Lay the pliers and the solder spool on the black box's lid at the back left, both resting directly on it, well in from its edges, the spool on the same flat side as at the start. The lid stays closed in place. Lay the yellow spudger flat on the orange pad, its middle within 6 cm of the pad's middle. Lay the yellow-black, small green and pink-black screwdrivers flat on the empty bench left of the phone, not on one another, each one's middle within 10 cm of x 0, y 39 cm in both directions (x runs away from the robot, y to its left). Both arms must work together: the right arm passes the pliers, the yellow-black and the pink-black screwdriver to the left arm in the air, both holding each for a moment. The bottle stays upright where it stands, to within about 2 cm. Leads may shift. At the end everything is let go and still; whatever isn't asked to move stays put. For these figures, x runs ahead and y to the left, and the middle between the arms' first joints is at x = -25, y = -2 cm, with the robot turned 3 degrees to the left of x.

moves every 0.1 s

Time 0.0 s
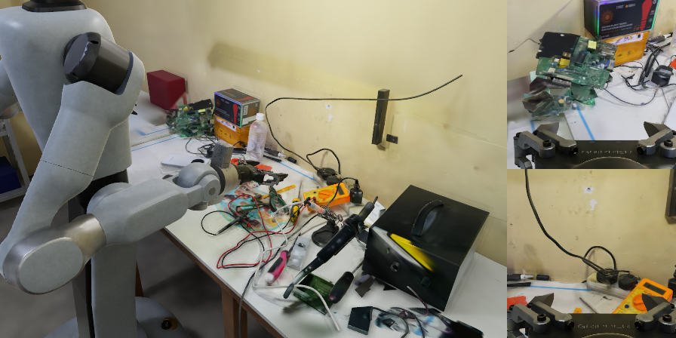C530 R518634493564527572575501433102e411608370 L389632606578558524529500404102e303604503

R495501493499499501500 L507502495500502500500
R489502485497499502500 L515504490500503500500
R485502479496499503500 L522505485500504501500
R483502477496498503500 L525505483500505501500e495495503
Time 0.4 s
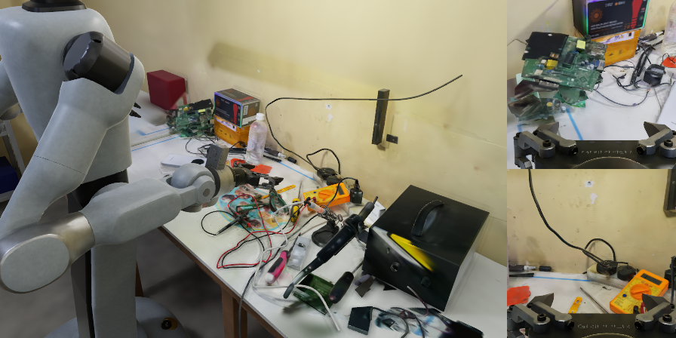C530 R514635487562532572576501434102e408603365 L395634602578559521526500403102e304604503

R483502475496498503500e491471477 L526505482500506500495e494494505
R483502475496498503500 L524506482500506501495
R483500476495498503500 L525506482500505501495
R483501476495498503500 L526505483500505501500
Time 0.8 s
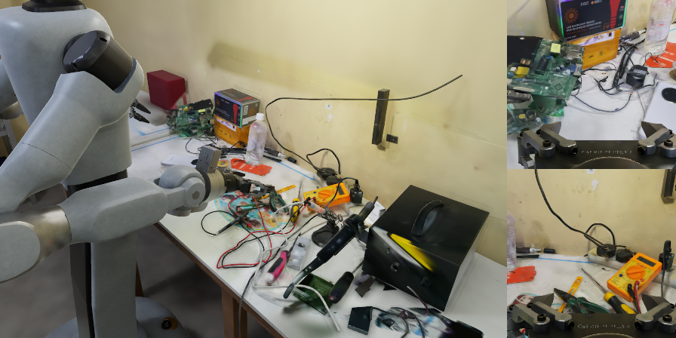C530 R507636476558539571577501436102e404591357 L405637595579560515518500402097e303603505

R483502476496498503500 L526505483500506500500
R483502475496498503500 L525505483500506500500
R485502474495498503500 L525505483500505501500e498498511
R487502474495498503500 L525505483501505501500e497497512
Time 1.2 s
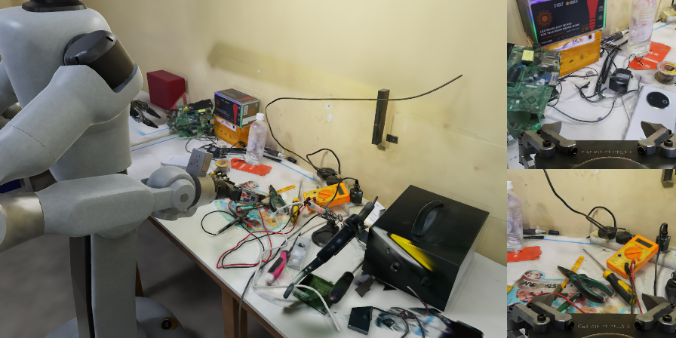C530 R501637466554547570579501439102e399578351 L415640588579560509511500401096e303603508

R489503474495498502495 L525505482500506501495
R491504473495498502495 L525506482500506501495
R493505472494498502492 L525505483500506500494
R495505471494498501494 L524505482500505500500
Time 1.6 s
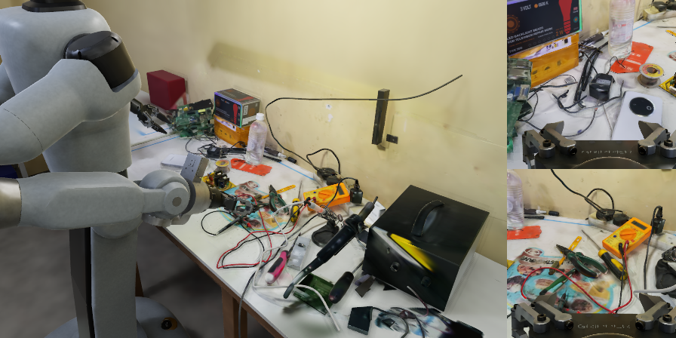C530 R497639455551553568581498441096e397566348 L425642581579561503503500400090e304604513

R498505471494498500490 L524506484500505501500
R501507470494498501493 L525505483500506501500e503501518
R503508471494498501489 L525505483500505501500e504501519
R505509471493498500492 L524506482500505501500
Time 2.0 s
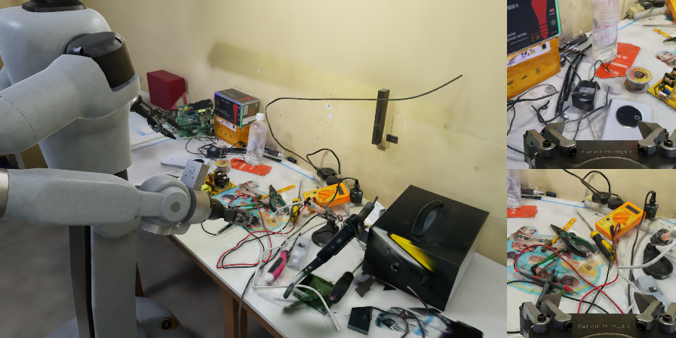C530 R498642443548560564582494444085e396559346 L435645575578562497496500400089e306606519

R507509471493498499487 L525506482500506500495
R509508472494498499490 L524506484500505500495
R510509472494498499486 L523507484500505501495
R510509472494498499490 L524506483500505501500e511504520
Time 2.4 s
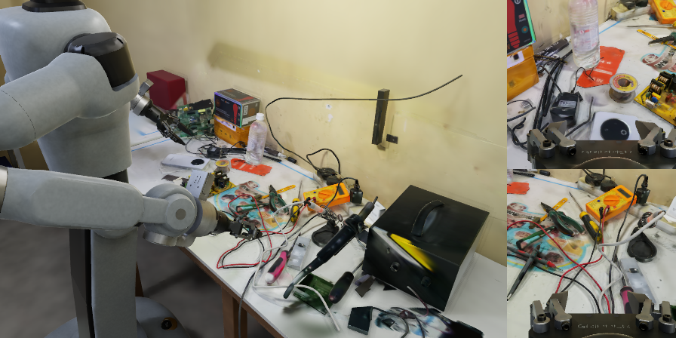C530 R501645432547564560584489447069e398555345 L445647568577563491489500401084e311608525

R509509472494498500486 L524506484500505501500
R509509472493498500491 L524507483500506501500
R510509474494498499487 L522506485500505501500
R508508477495499499491 L519505487500504501500
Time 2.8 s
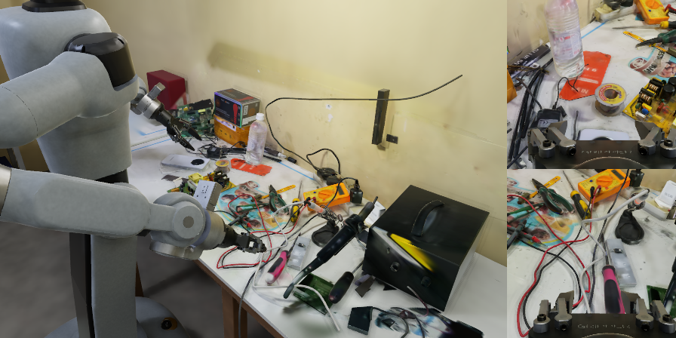C530 R505649422546569556585484450054e401553343 L454650561576564486482499402083e316610532

R506506482496499500494 L514504491
R504504487497499500494 L511504493500502500500
R504503489497499499495e499503501 L510503493500502500500e506500510
R503502492e497504502 L508502495e504499510
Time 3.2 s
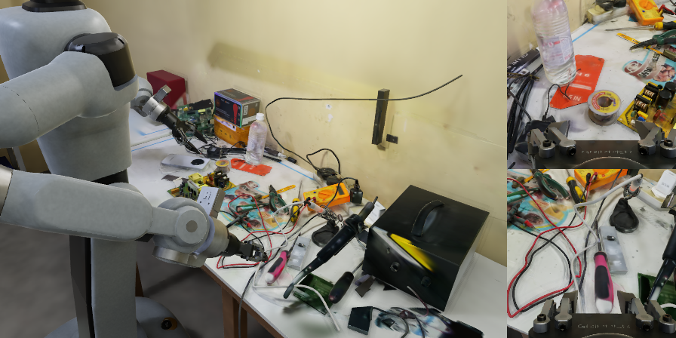C530 R506651417545571553586481452047e402552343 L459651558575564484479500402083e319612535

R504501493 L505502496500502501495
R503502493499499500500 L505502497500502501495
R503502494 L505501497
R502500497 L502502498
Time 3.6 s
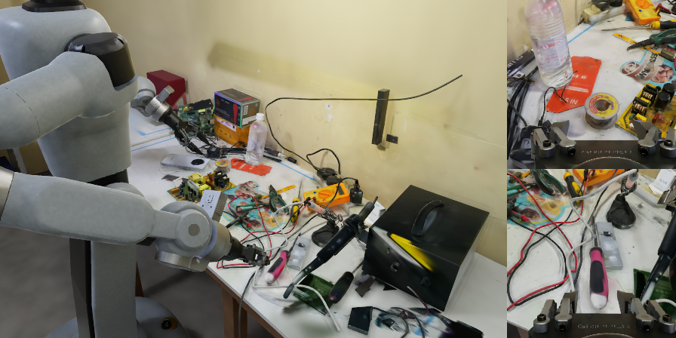C530 R507651415545572553586481452047e402553343 L461651557574564482477500403079e321612537

R501501497499500500495 L502502498
R501501496499500500495 L504501498
R502501494498500500500 L505501497500501500500
R502502494 L504501497e502498508
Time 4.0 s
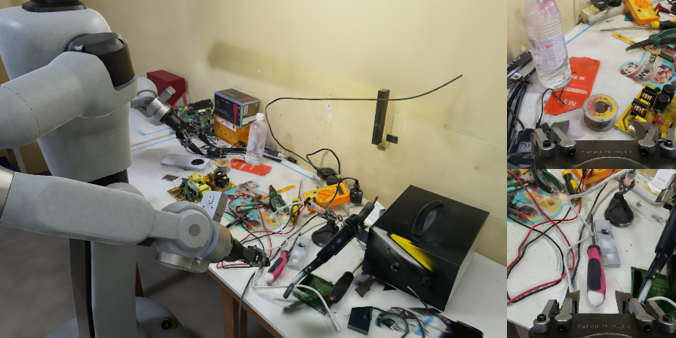C530 R508651413545572552586480453043e402553343 L462652556574564482477500403079e322612538

R501502496e497504502 L502501498e500497507
R500501498e497504502
hold
hold
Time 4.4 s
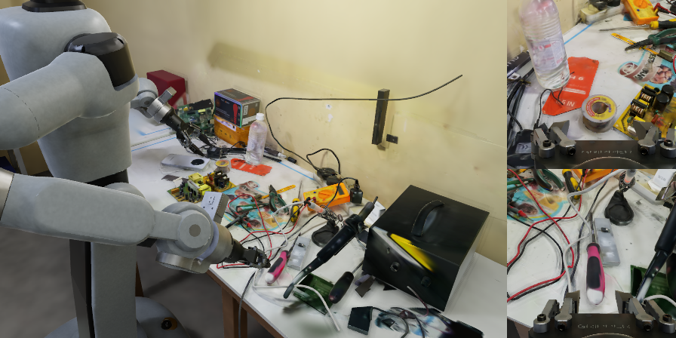C530 R508652413545573552586480453042e402554343 L463652556574564482476500403079e322612539

hold
R504506503500499500500 L506505499
R507511507 L512510498
R509517510 L517514495
R509520512 L520516495
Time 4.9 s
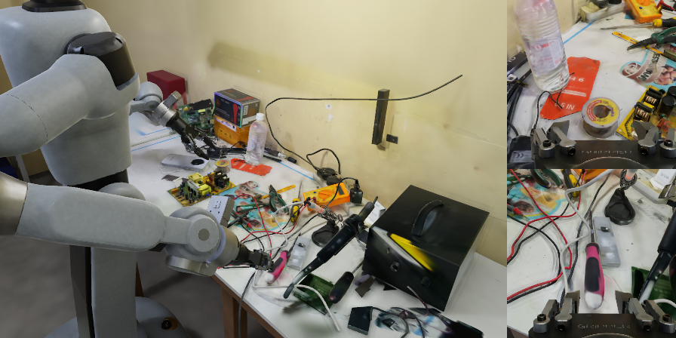C530 R511656416545573552586480454042e406558342 L468656555574565482476500403079e326614539

R510520513500498500500 L520517494
R510520514 L520518495
R510518511 L517516495
R507516510 L515513496e513505503
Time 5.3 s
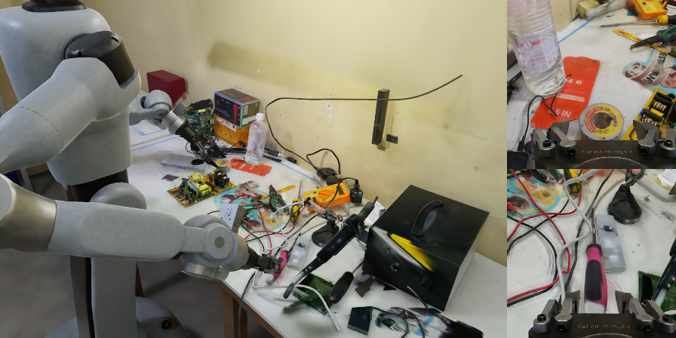C530 R515663420544572553587479455042e414565341 L475662553574564482476500403079e332617539

R505512507 L511509497e509502504
R503508505 L507507497
R502504502 L503504499
R500502500 L502501499
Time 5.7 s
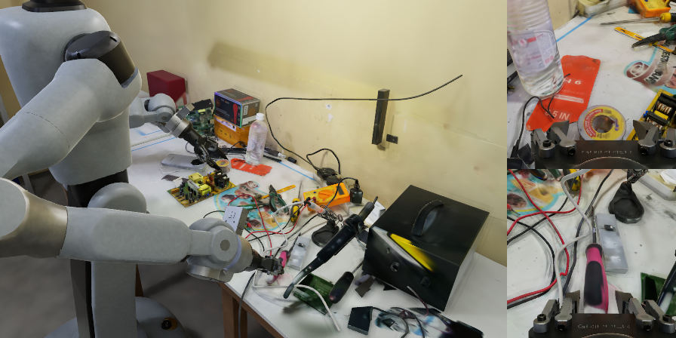C530 R517666422544572553587480455042e416567341 L478665552574565482476500403079e335618540

R499502500500499500460 L501499500500500500460
R499502500500499500460 L501500499500500500460
R499501501500499500470 L500500499499500500460
R499501501500499500471 L500500499499500500460
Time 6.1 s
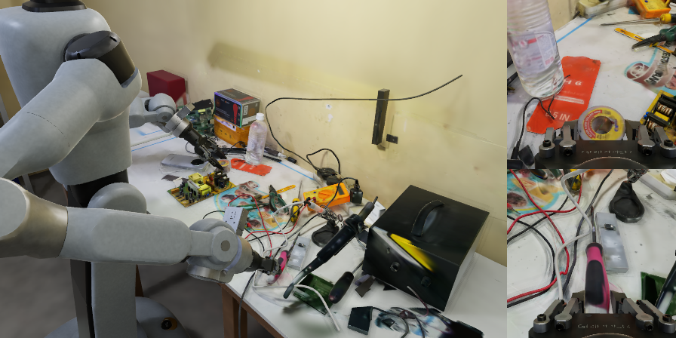C530 R517666422544573553587480455030e416567341 L478664552574564481476500403055e335618540

R499501501500499500471 L500500500500500500460
L500500500500500500460
R495497494498500501490 L500490500
R491494488496501502490 L500479500
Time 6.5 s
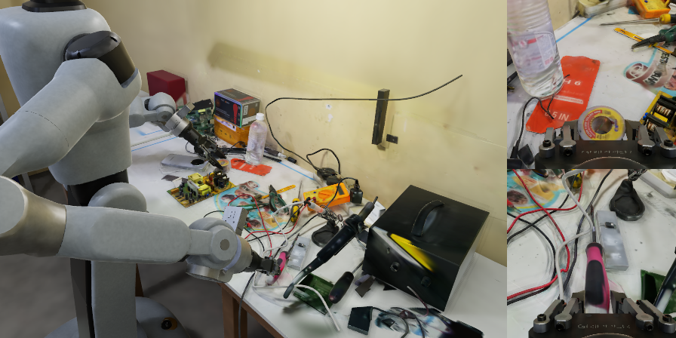C530 R515665420544574551587479455030e415566341 L478663552574565481476499403055e334617542

R488491486496503502490 L500467505
R487490488496503502490 L499463510501499499490
R488491489497503502490 L499466512501498499490
R490492491497503502490 L494474517502497501490e486445561
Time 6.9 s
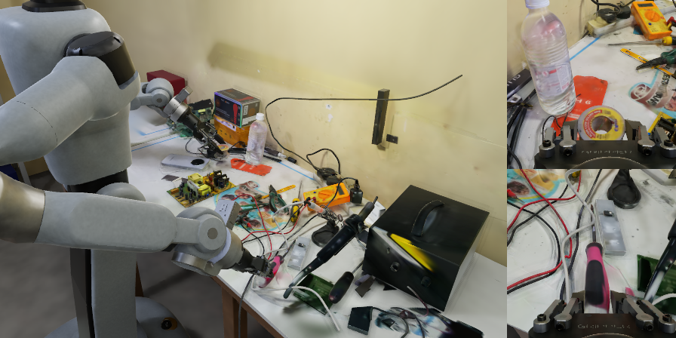C530 R511662414543578545586479453030e410560341 L477649556575564483480498402055e330605558

R489493490497503502490 L494475520501496501490e490457539
R489492490498503501490 L494474525502496500490
R492495493 L496483516
R492495493499502501490 L496483517501497500490e494476515
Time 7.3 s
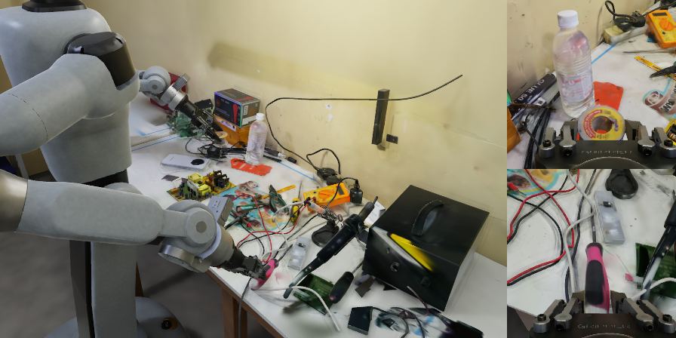C530 R507660411544580541584479450030e405556342 L475641564575565487485499401055e327593568

R490494491 L494478521500495500490e492469519
R487494489499502501490 L494473528501494500490
R492496494 L496482516500497500490
R492495495501501499490 L497481519501497499490
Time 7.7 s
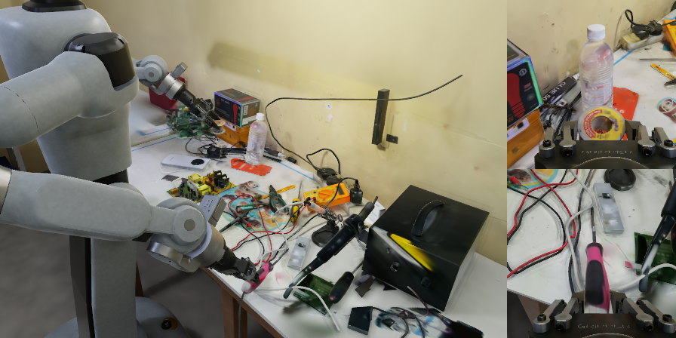C530 R503658407544581539583480448030e400552344 L473633572576565492491498400055e324583574

R490494492502502498490 L495478522500495500490e493472511
R488494489502502499490e474495513 L494473529501494500490e492466513
R493495493e481500510 L496482519502497499490
R495493494504501497490 L496483517501497499490
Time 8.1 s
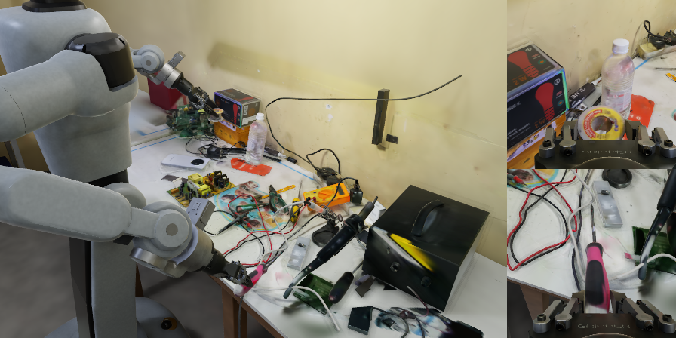C530 R499656403546579540582480446030e392550347 L471625581576564497497499400055e322573577

R493491493507501494490 L494478521500495500490
R489492488507503495490 L494472529501494500490e494467509
R491496491505502497490 L497481519501497500490e497469509
R495499497 L496483520502496500490
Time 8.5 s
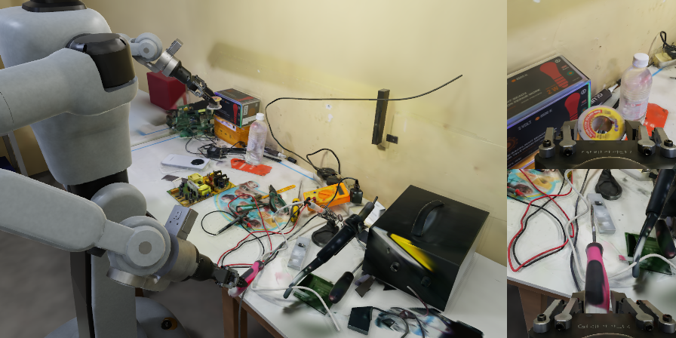C530 R497654400552573545579479443030e385548352 L468616590576565502504499400055e320564579

L494482520500495500490
R499500502 L495478523501496500490
R499499502 L496483520501496500490e497479503
R499499502 L498489512e498481503
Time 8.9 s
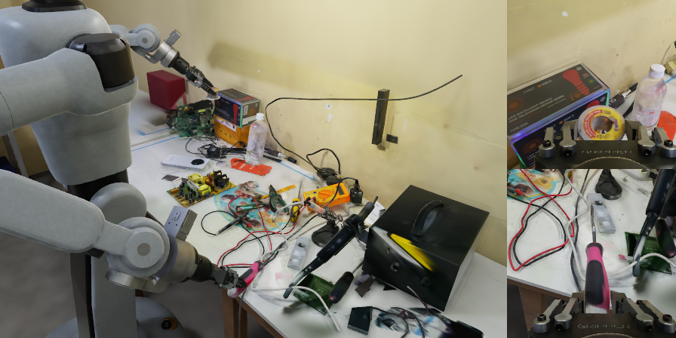C530 R497654400552573545579479443030e385548352 L467610597576564507510499400055e319557580

L497492510
L498492508500498500490
L497491510
L498492508
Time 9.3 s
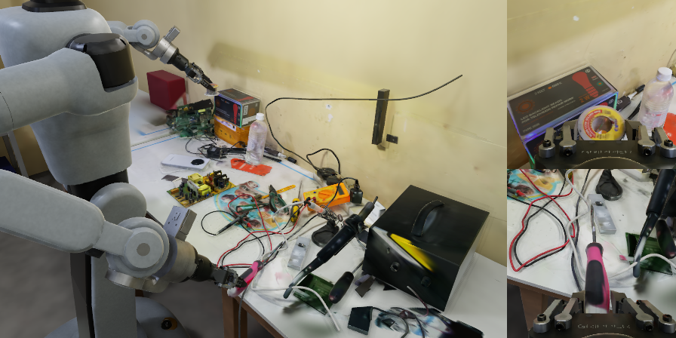C530 R496654400552573545579479443030e385548352 L466607600576565508511499401055e318554580

L499493507500499500490
L499494506
L499494505500498499490e499490501
L499494505e499489501
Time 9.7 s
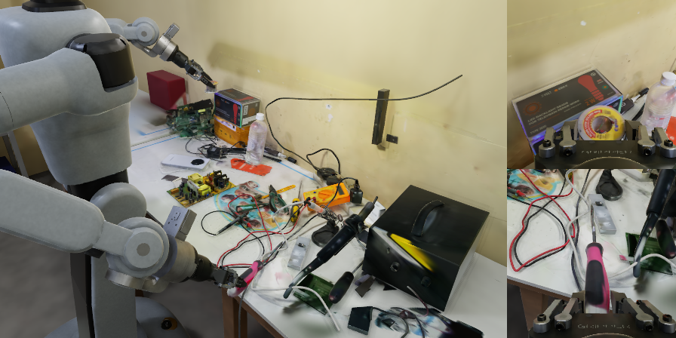C530 R496654400552572545579479443030e385548352 L465605602576564509513499401055e318553580

L498496505
L499496504
L499498503
hold
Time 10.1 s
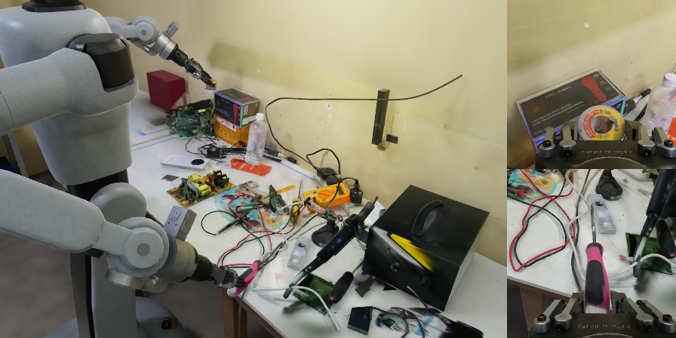C530 R496654400552572545579479443030e385548352 L465604603576564510514499401055e318552581

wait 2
R498497509500495502490 L504499508
R496494517499490504490 L509500515
R496491523498486505490 L514500522
R495490525498484506490e520503487 L515502525
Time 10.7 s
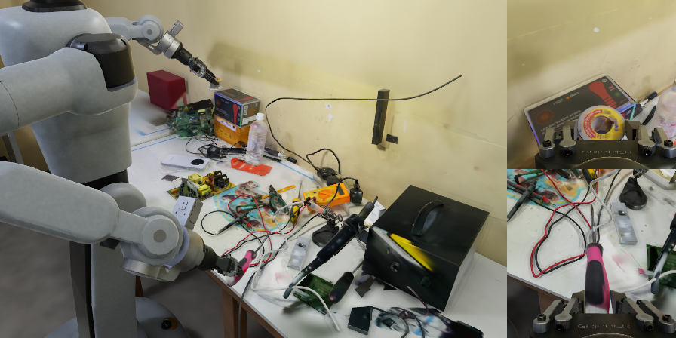C530 R493651408539576552588485456030e392546347 L469604609576564510513499401055e322555583

R495489526498483505490e521509488 L515502527
R498488526499484504490 L515502526
R496489527498484505490 L515502526
R496489527498484505490 L515502526
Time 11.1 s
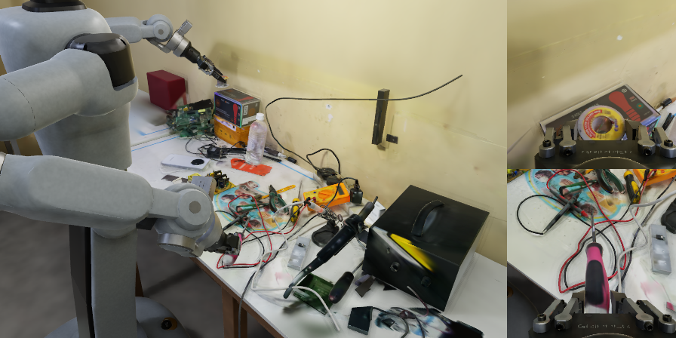C530 R491647419520579558597492478030e403548342 L475605619576564510513499401055e330557586

R495489527499484505490e535512488 L514503527
R495490526498484505490e537515489 L514503527
R498489527499485504490 L514507525
R497490528499485504490 L514511524
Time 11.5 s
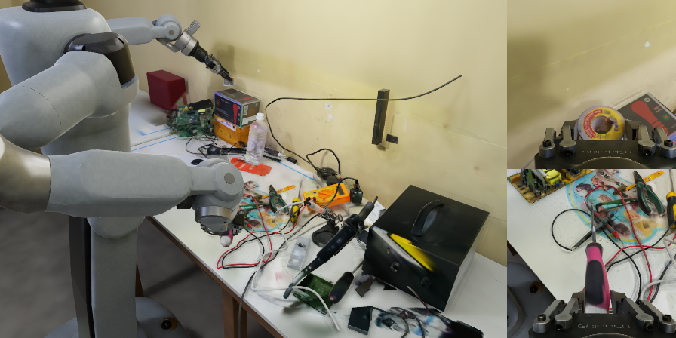C530 R487643430500581559600500501030e419551338 L481607629576564510513499401055e338559589

R497492527499486503490 L508517515e512498504
R496492528499487503490 L503520507e505495502
R495492528499488503490 L499517503
R495493529500489502490 L499512502
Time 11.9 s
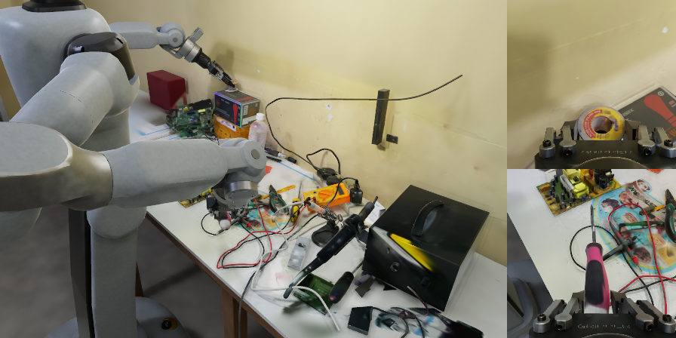C530 R485640441485581557598505519030e438552336 L482613632576564510514499401055e340558590

R495494529500490502490 L501505500
R495495529500491501490 L501503500
R496496529500492500490 L501500500500500500516e501492502
R495497528500492501490 L501500500500500500516e500490502
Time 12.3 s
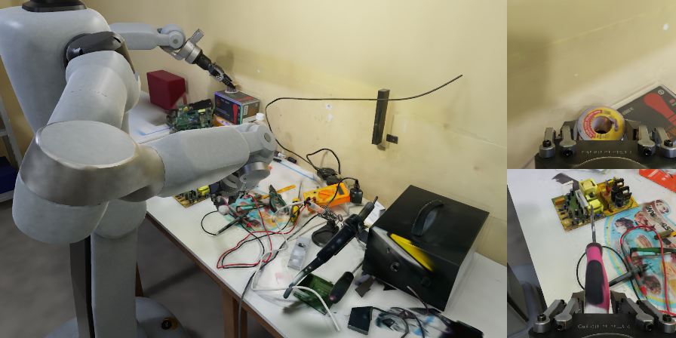C530 R482638453476580555595506531030e456553339 L483615632576564509513499401061e341557591

R495497528500493500490 L499499501500499500514
R497499528500495499490 L499500501500499500505
R495499529501496499490
R495500528501496498490
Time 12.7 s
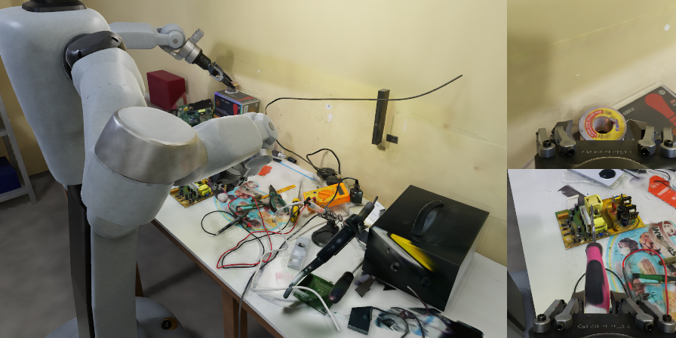C530 R480637466473579555593505538030e472550344 L482615632576564510514499401070e340556591

R495501528501497498490 L495491498
R495501528501498498490 L491482496e489485499
R495501527501498497490 L488475489501504501500e486483498
R494502527501498497490 L485474482501507502500
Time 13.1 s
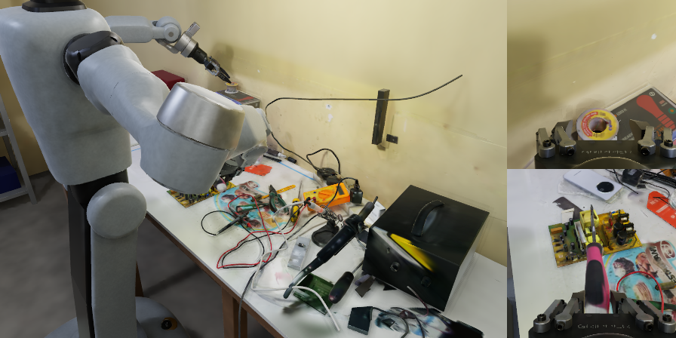C530 R479637478475578557592501539030e486545352 L478607629575565508511499401070e337552590

R496502515 L491484488500505501500
R496502515500499498490 L495492484501509501500
R496501524502499498490 L494497475501515503500
R493501528502497498490 L494498473501517504500
